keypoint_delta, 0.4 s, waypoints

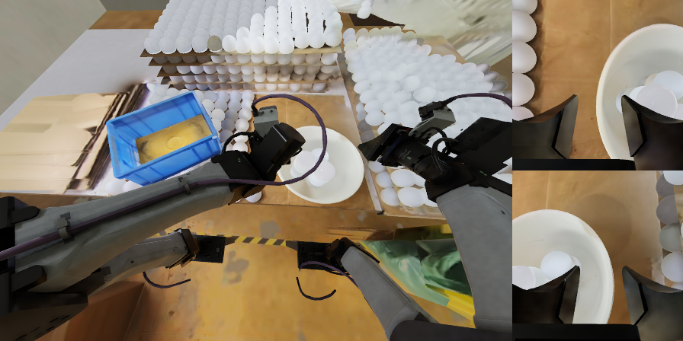R 348 384 246, -7 49 87, 98 20 -4, 54. L 49 403 249, 19 54 82, 97 -25 -6, 54. Camera 564, -2 91 40, 100 2 0

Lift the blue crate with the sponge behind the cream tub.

R455444502481509488488517493 L446424492489503505479501496
